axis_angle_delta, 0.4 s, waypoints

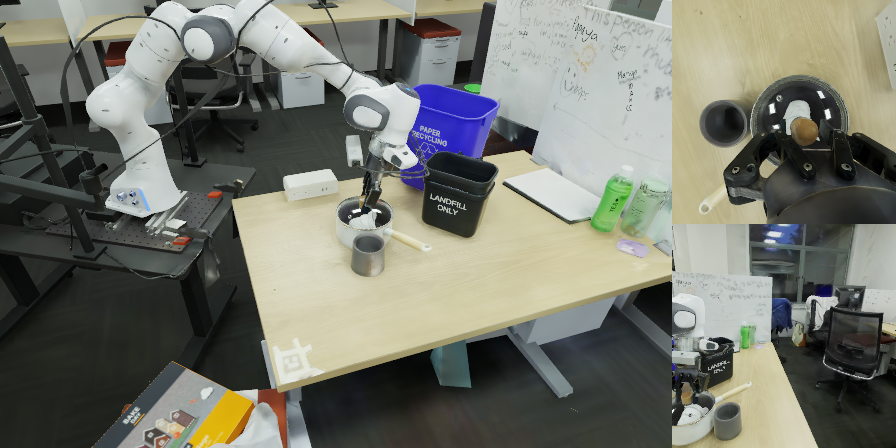R 652 15 112, -26 -5 -97, -21 98 0, 56. Camera 769 -1012 815, -15 78 -60, 98 19 0

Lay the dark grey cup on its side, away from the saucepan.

position: 0.3 -0.9 6.5; rotation: 0.11 -0.98 -0.19 4.1; gripper: 5.5
